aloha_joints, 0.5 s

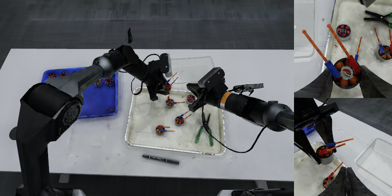R joints 2 92 -32 -60 -44 32, 353 -139 152, 65 62 -45, 69 -72 0, 0. L joints -27 123 -94 -44 53 81, 377 -53 111, 0 -62 -79, -100 -1 1, 34. Camera -7 -8 718, 49 3 -87, 1 -100 -3
[-0.467, 2.139, -1.641, -0.775, 0.921, 1.420, 0.34, 0.030, 1.607, -0.551, -1.040, -0.767, 0.557, 0.00]

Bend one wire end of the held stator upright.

[-0.467, 2.140, -1.644, -0.770, 0.938, 1.420, 0.00, 0.034, 1.623, -0.566, -1.049, -0.770, 0.566, 0.00]
